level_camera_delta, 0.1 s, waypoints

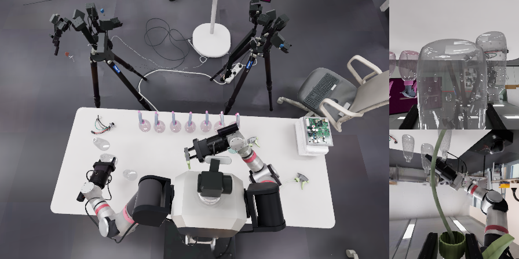R -32 987 207, -92 29 -28, 29 2 -96, 28. L -526 1229 231, 1 53 85, -100 0 1, 65. Camera 1386, 0 95 32, 100 0 0

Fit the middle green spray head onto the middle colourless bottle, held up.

R499499500500500500472 L567503559501529507459
